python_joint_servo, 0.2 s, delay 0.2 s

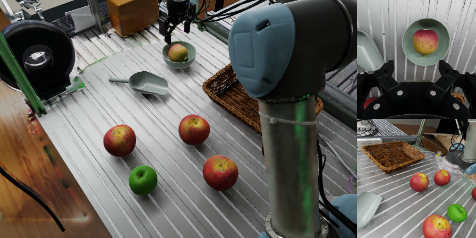R joints -18 -55 52 -87 -90 -22, 729 -120 143, 0 0 -100, 9 -100 0, 88. Camera 121 391 712, 46 -39 -80, -64 -77 1
arm.servo_j([-0.314, -0.958, 0.905, -1.524, -1.565, -0.389])
arm.gripper.move(0.088)

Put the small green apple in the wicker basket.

arm.servo_j([-0.204, -1.203, 1.251, -1.623, -1.566, -0.165])
